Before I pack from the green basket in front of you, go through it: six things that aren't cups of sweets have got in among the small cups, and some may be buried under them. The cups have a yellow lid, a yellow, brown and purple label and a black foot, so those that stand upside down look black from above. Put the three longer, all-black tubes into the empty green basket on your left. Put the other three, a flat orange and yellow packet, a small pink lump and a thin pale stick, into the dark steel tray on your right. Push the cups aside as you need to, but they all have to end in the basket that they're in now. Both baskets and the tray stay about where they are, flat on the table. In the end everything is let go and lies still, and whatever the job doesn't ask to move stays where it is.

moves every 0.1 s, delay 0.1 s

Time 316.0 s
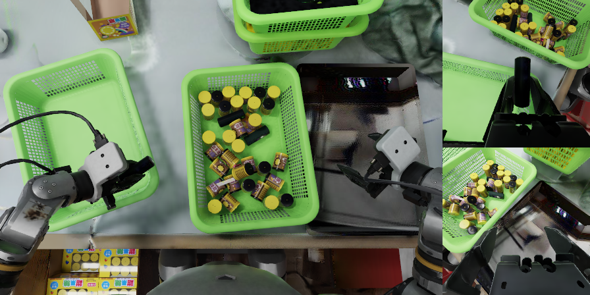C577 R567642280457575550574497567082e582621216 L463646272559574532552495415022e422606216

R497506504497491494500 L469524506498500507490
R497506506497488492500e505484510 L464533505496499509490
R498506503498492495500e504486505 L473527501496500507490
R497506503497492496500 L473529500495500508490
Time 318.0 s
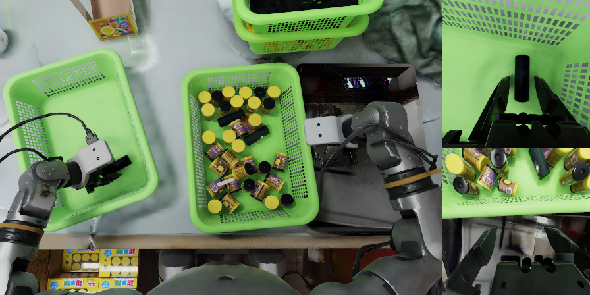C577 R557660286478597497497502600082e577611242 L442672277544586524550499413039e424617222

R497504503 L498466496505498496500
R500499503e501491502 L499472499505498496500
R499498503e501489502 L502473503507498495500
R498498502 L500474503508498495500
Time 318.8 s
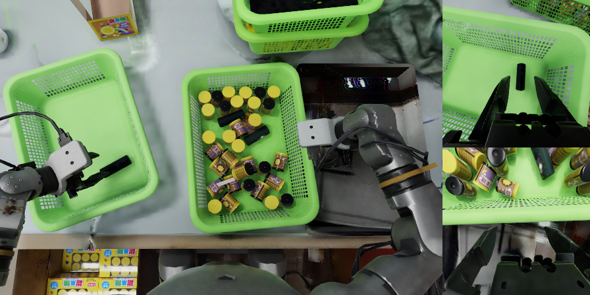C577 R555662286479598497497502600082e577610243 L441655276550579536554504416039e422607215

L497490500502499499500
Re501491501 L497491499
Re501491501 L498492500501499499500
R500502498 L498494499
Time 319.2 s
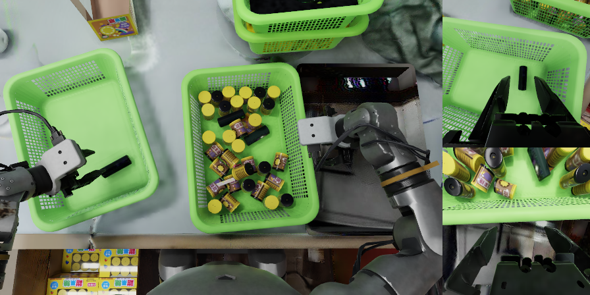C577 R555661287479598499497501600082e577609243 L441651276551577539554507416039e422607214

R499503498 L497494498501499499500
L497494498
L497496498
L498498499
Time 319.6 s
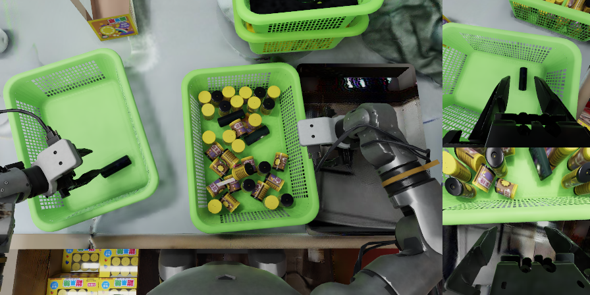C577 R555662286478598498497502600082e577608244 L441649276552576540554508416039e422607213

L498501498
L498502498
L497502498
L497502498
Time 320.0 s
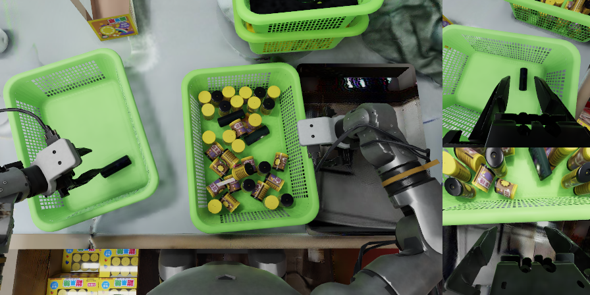C577 R555662286478598498497502600082e577608244 L441648276552575541554508416039e422607213

L498501499
hold
hold
hold
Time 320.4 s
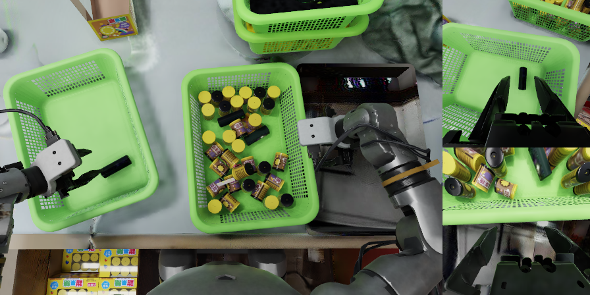C577 R555662286479598498497502600082e577608244 L441649276551576540554507416039e422606213

hold
R497500500
R493500499
R490500499
R489500499
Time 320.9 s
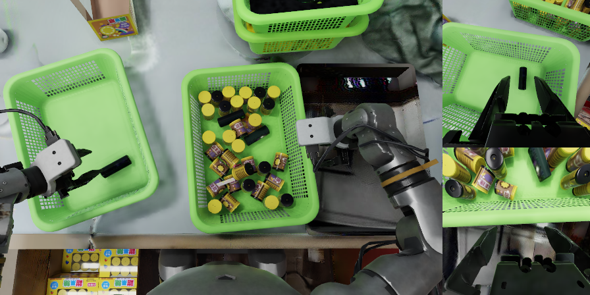C577 R554662286479598498497501600082e577608244 L441649276551576540555507416039e422606213

R488501500
R489501500
R492501500
R493501499
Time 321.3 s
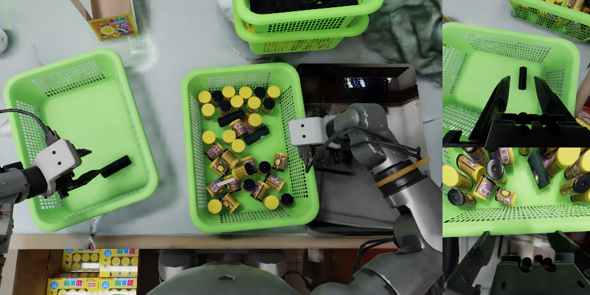C577 R551662286479598498497501600082e576608245 L441649276551576540555507416039e422606213

R493501500
R492501500e498495504
R491501500e498495504
R490502498
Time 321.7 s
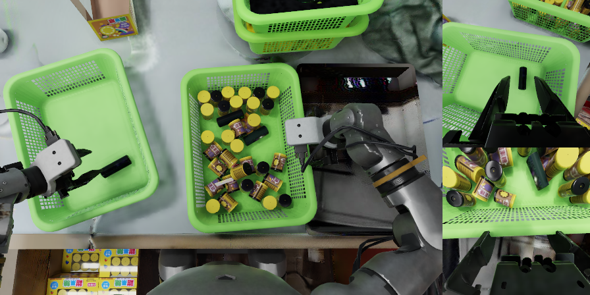C577 R549662287479598499498501600082e576607245 L441649276551576540555507416039e422606213

R490502498
R492501499
R494500499
R496500500
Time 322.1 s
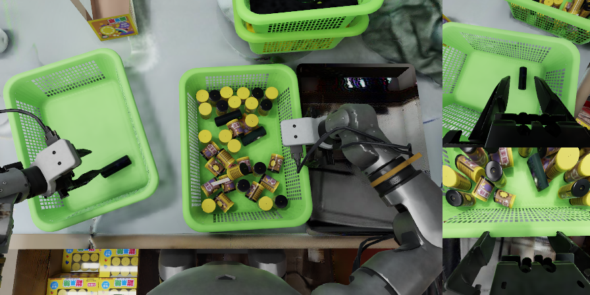C577 R548662286479598498498502600082e576607246 L441649276551576540555507416039e422606213

R496500500
R497500500
R497500500
R497500500
R498500500
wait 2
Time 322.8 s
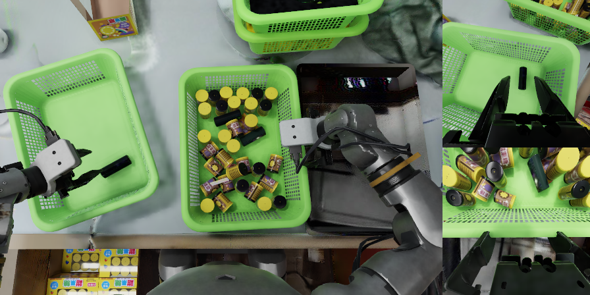C577 R547662286479598498497502600082e575607246 L441649276551576540555507416039e422606213

hold
R497500500
R494500500
R494500500
R494499501
R494500500
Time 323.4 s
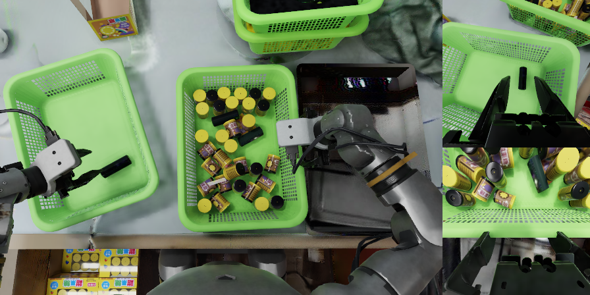C577 R545662286479598498497502600082e575607247 L441649276551576540555507416039e422606213

R495500500
R497500500
hold
hold
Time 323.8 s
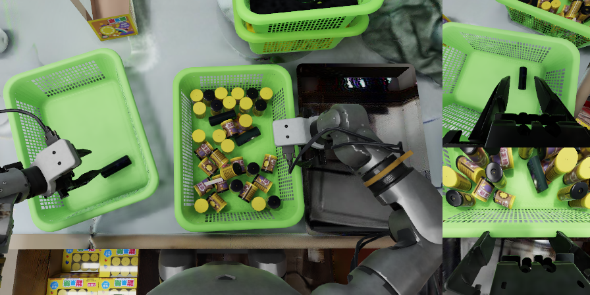C577 R544662286478598498497501600082e575607247 L441649276551576540555507416039e422606213

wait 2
R507497500
R513494500
R514485500
R512477501
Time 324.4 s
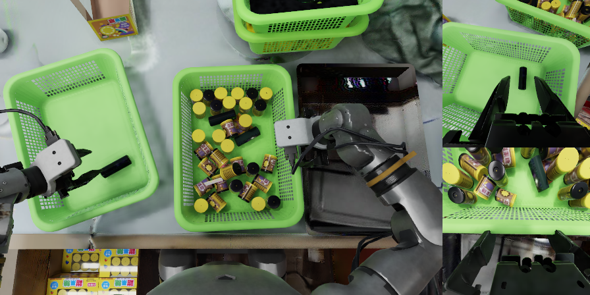C577 R545661286478598498495501600082e575606247 L441649276551576540555507416039e422606213

R500468498501500499500
R489464494500498498500
R476475489500497498483
R469489487499497498483
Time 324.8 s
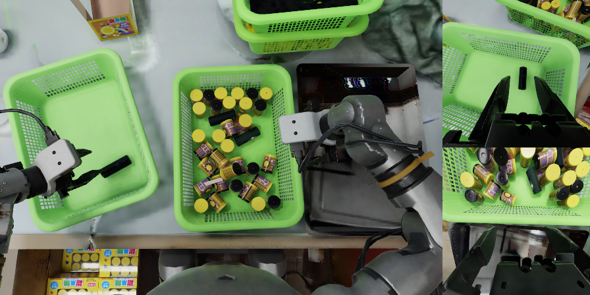C577 R544650285480598499493500600079e575602247 L441649276551576540555507416039e422606213

R468498486498498498490
R467501486499498498479e487496515
R468504486499499497480e485496515
R470507484498499497489
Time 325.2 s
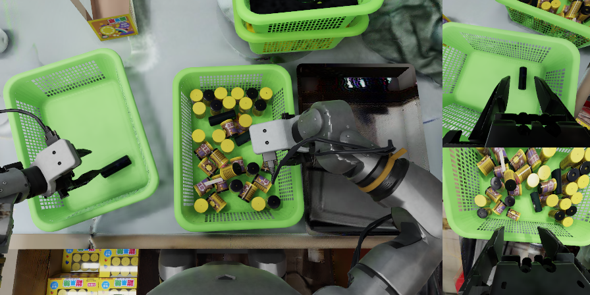C577 R531647281481598498487500599052e571600251 L441649276551576540555507416039e422606213

R471509484498500497479
R472508486499500498480
R474507488500500498489
R484505492
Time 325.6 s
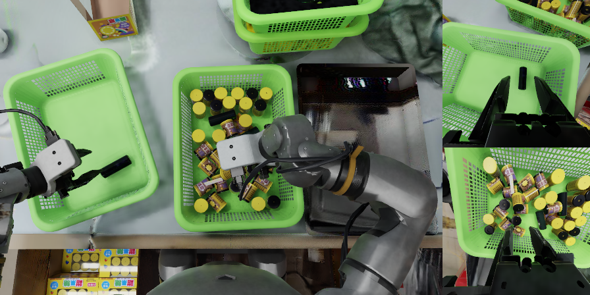C577 R518649275483598495483502599028e564601257 L441649276551576540555507416039e422606213

R488505494501501498492
R489505495501500498492
R488505495500499499495
R491504497
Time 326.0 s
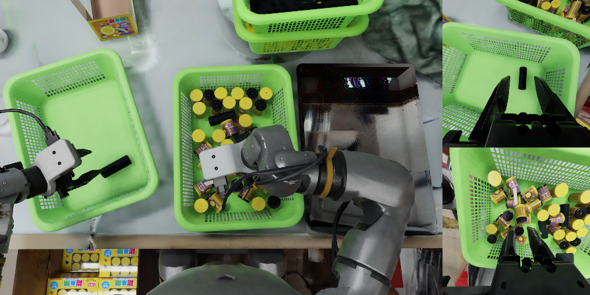C577 R512651272484599495481502598021e559603260 L441649276551576540555507416039e422606213

R493503498
R495503499501501499500
R496502500
R496502500
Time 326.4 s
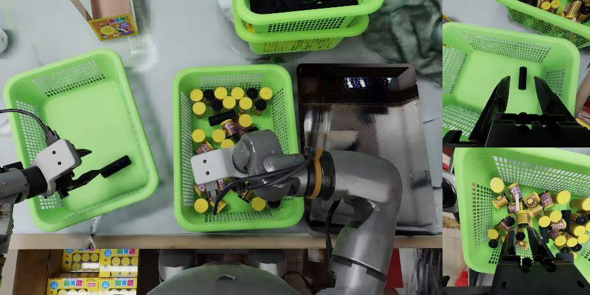C577 R509652270484599495480502598020e555605262 L441649276551576540555507416039e422606213

R496502499
R496502499
R498502500
hold
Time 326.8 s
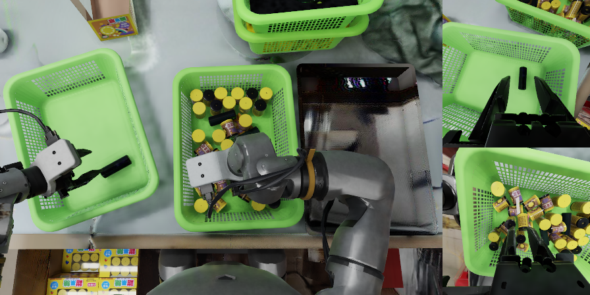C577 R507652270485599495480502598020e553605262 L441649276551576540555507416039e422606213

R501500502
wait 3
R492506498500498499500
R484511494500496499500
R483520494501496498500
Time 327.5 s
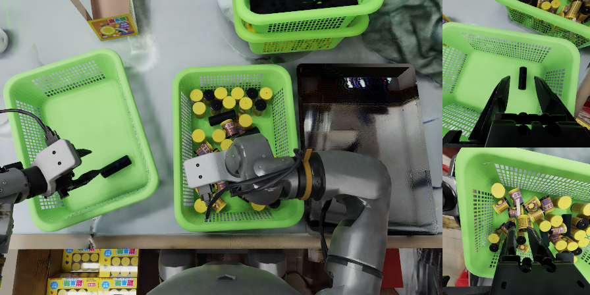C577 R505653268485599494479502598020e552606263 L441649276551576540555507416039e422606213

R485527497502497498500
R492528500502498498500
R496525502
R500520503
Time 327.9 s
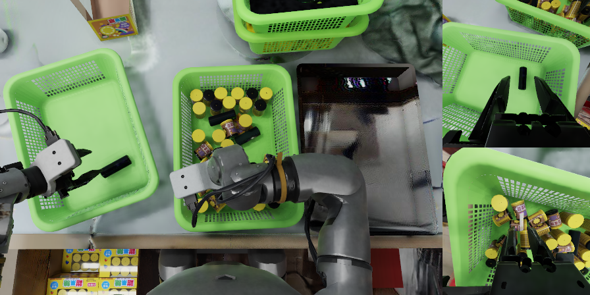C577 R500662266486599494475502597020e546612263 L441649276551576540555507416039e422606213

R499518501
R499516501
R499515500
R500510501
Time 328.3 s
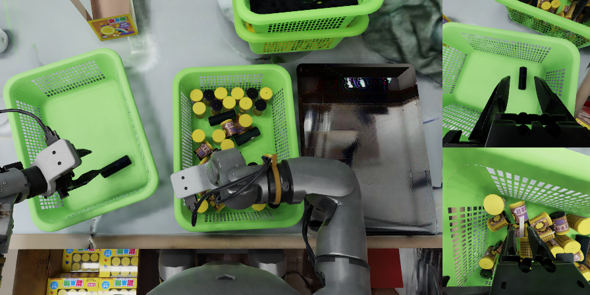C577 R500667266487599495475502597020e545615262 L441649276551576540555507416039e422606213

R500505501
R500502501501499499495
R500502500500499499495
R500502500501499499492
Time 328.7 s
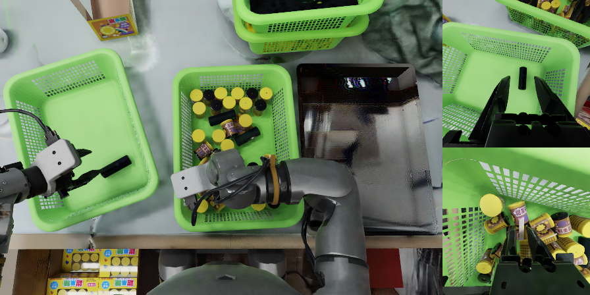C577 R499669267487599495475502597017e545616262 L441649276551576540555507416039e422606213

R500501501501500500493
R500500501501500500494
R500500500500500500495
R500500500500500500495
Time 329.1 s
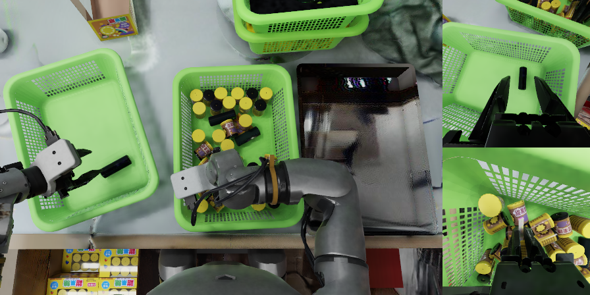C577 R499669267487599496475501597007e545616262 L441649276551576540555507416039e422606213

R500500500500500500495
R500500500500500500495
R500500499500500500495
R501491500500500500506
R502481500
R502470500
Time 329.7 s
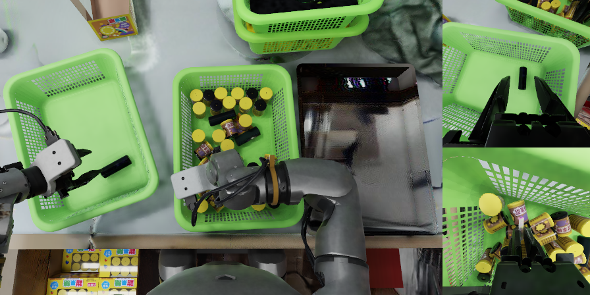C577 R500668267488599497474500597006e545615262 L441649276551576540555507416039e422606213

R502464499498500501500
R501475498
R500489497
R499498497
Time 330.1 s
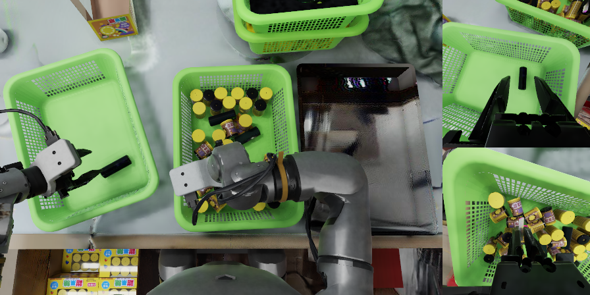C577 R501658268487599497474500597007e546609264 L441649276551576540555507416039e422606213

R499499499
R500499499
hold
hold
hold
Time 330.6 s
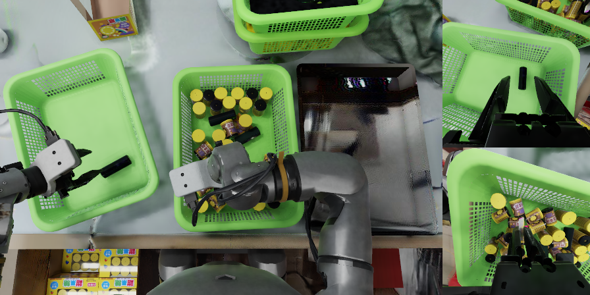C577 R500658267487599496474501597007e546609264 L441649276551576540555507416039e422606213

hold
hold
R511497505
R523494510
R532491512499499501500
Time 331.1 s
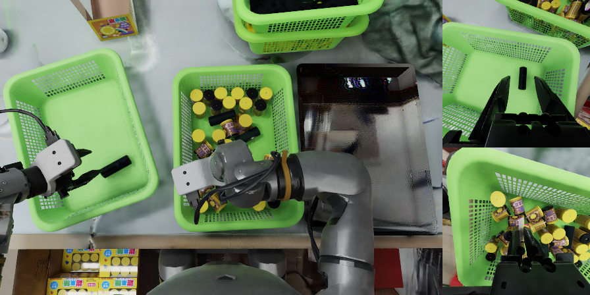C577 R503657269487599495476501597007e549608263 L441649276551576540555507416039e422606213

R533490511499497502500
R534490511498497502500
R521495505498497501500
R521495505
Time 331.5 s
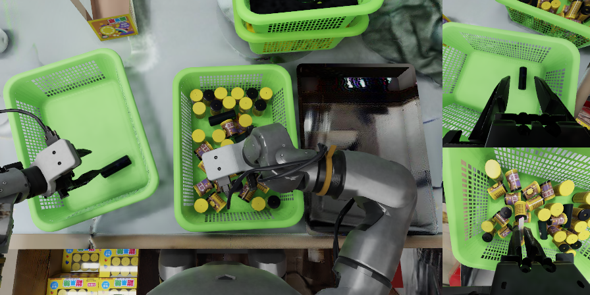C577 R515654274486599495475502597007e561603259 L441649276551576540555507416039e422606213

R527494507
R538492512500500501500
R525495508
R526495508
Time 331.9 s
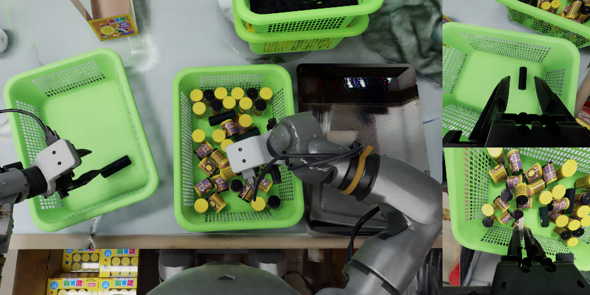C577 R526651276485599493475503597007e568600254 L441649276551576540555507416039e422606213

R530494508
R539493511
R526495508500500501500
R527500507
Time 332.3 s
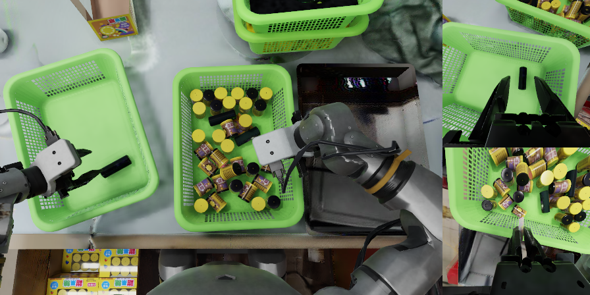C577 R536649279484598493474503597007e574598249 L441649276551576540555507416039e422606213

R532503507
R541504509
R529503507
R527510505e504497494 L507501497502498498500
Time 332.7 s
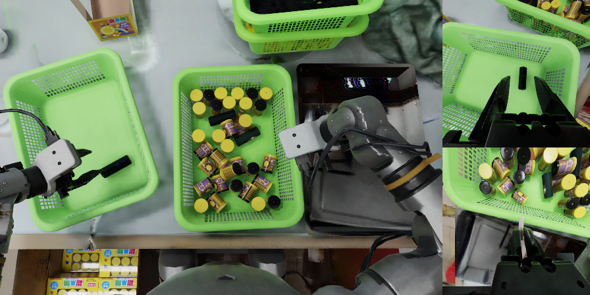C577 R547649281483598493475503597007e577598245 L441649276551576540555507416039e422607212

R530517504e503500495 L514502495504497496500
R538523504500501500500 L520501494506497495500
R526517502 L514498498505498497500
R524520501 L523497501505498496500
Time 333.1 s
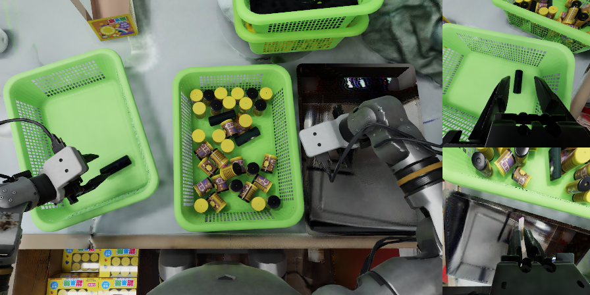C577 R557654283483598494474502597007e578599244 L445650274553572544558507419039e423609209

R525526501 L533497503506496495500
R530533500 L543498502506496492500
R523522501501501499500 L531499500503497494500
R515519500 L531499502501498495500
